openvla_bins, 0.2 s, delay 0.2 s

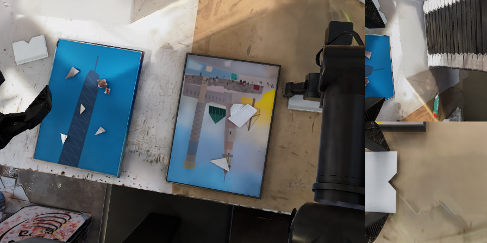R 321 -64 833, 10 7 99, 99 13 -11, 94. L -314 -90 665, 31 -73 61, 95 29 -14, 103. Camera 850, -10 -7 -99

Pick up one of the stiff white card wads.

101 144 102 149 114 88 133 128 128 128 128 128 128 255
